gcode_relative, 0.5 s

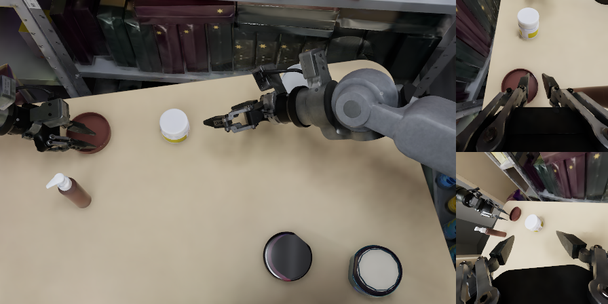R 486 151 118, 10 78 -61, 68 -50 -53, 88. L 423 408 57, 18 -59 -79, -96 -30 0, 28. Camera 97 78 928, 36 5 -93, 14 -99 0

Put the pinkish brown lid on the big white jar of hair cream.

T1 G91 G1 X0.7 Y-8.5 Z4.6 A2.4 B2.5 C2.1 S87.8
T2 G91 G1 X-11.7 Y20.8 Z-3.1 A3.6 B1.1 C0.5 S26.3
